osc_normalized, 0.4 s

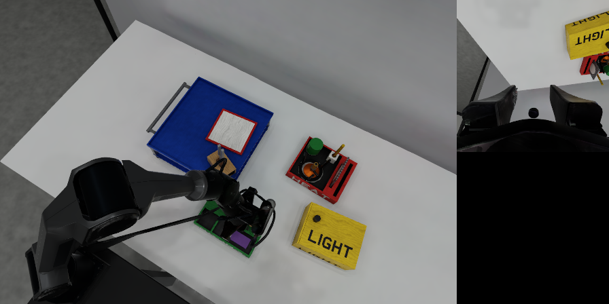R 262 -360 305, 54 -11 -84, 22 98 1, 47. L 309 26 40, 2 -36 -93, 100 0 2, 17. Camera 167 1 835, 34 20 -92, 52 -86 0

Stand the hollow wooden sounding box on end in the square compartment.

[0.089, 0.250, -0.057, 0.035, -0.005, 0.281, -0.25, 0.003, 0.099, 0.313, -0.017, -0.033, 0.058, 0.67]
